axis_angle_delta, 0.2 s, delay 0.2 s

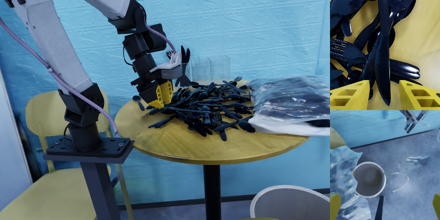R 276 -374 313, 50 0 -87, 1 -100 1, 94. L 160 176 58, -14 -39 -91, -95 32 1, 30. Camera -416 -4 283, 88 27 -38, 25 -96 -12

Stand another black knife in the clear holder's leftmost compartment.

right position: 0.0 0.0 0.0; rotation: -0.09 -1.00 -0.04 0.1
left position: -0.2 -0.3 -1.3; rotation: -0.91 0.32 -0.28 2.3; gripper: 3.0
